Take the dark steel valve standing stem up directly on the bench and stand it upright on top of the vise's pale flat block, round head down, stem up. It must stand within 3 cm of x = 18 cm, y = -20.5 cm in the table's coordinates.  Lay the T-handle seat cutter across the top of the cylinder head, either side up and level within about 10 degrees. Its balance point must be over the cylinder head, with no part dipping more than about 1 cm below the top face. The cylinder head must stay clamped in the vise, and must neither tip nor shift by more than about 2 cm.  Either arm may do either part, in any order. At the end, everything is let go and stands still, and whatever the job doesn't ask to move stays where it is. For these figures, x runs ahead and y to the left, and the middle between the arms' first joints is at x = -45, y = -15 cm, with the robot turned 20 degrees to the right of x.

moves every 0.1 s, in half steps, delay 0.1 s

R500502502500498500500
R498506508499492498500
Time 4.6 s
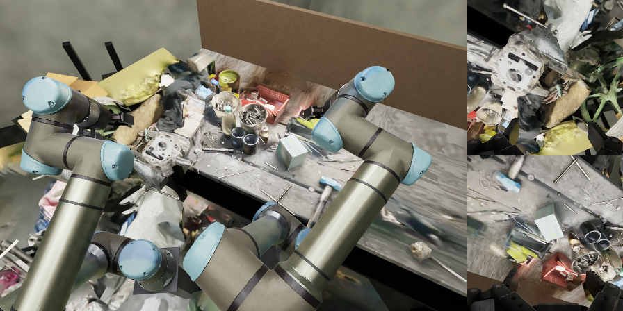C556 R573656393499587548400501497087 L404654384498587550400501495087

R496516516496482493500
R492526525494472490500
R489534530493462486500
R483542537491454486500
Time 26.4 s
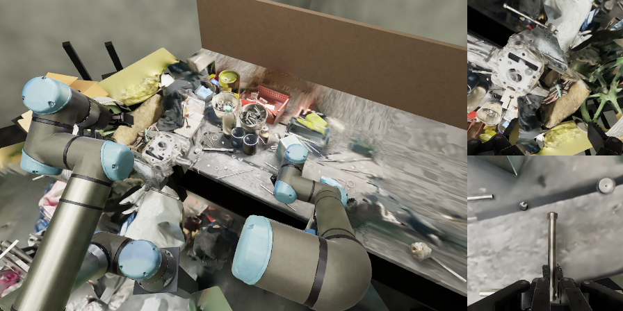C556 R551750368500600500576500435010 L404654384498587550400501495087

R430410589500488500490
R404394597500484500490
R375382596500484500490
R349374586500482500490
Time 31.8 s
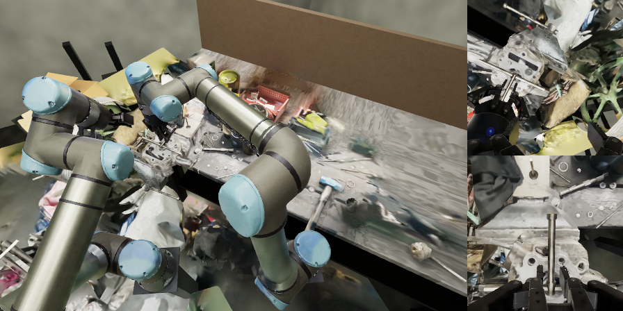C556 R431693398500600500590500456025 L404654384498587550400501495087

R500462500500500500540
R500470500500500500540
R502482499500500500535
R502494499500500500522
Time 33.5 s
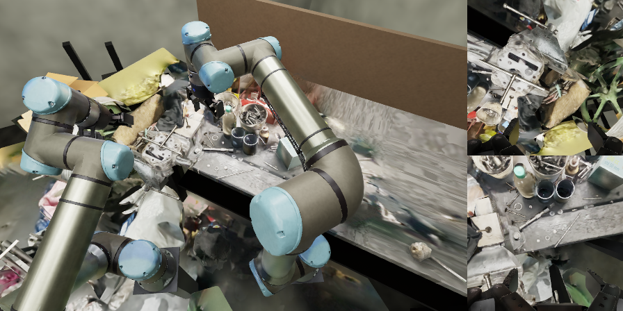C556 R475667404500600500579500438087 L404654384498587550400501495087

hold
hold
hold
hold
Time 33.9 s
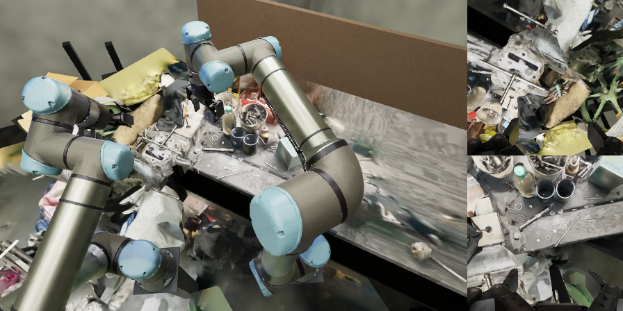C556 R475667404500600500579500438087 L404654384498587550400501495087

hold
hold
hold
hold
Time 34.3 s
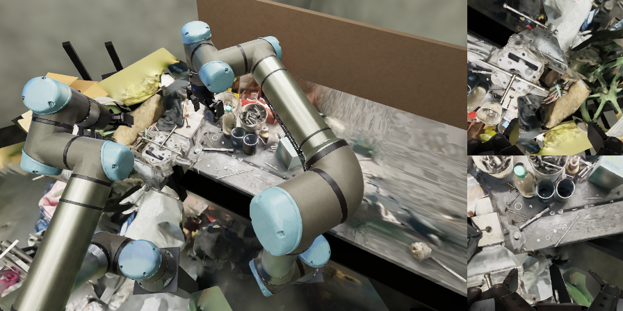C556 R475667404500600500579500438087 L404654384498587550400501495087

hold
hold
hold
hold
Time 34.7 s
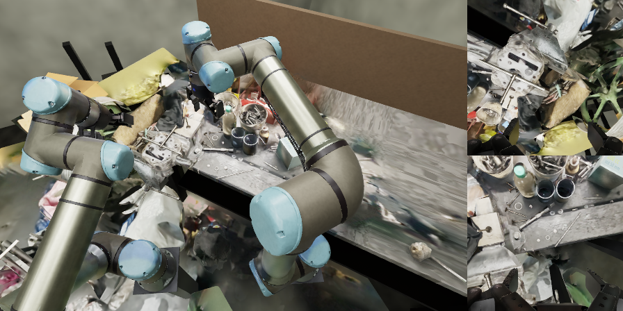C556 R475667404500600500579500438087 L404654384498587550400501495087

done
